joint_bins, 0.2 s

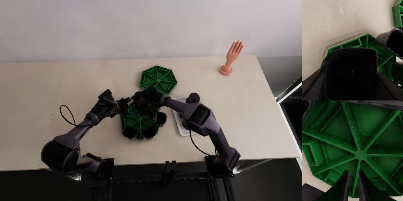R joints 53 130 -104 12 60 90, 277 102 94, 2 24 -97, -70 -69 -19, 11. L joints -27 75 -45 10 40 -61, 279 207 149, 43 -10 -90, 44 -84 31, 60. Camera -178 41 1010, 50 0 -86, -1 -100 -1

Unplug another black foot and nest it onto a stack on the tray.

111 115 137 149 130 104 97 135 130 126 107 122 135 117
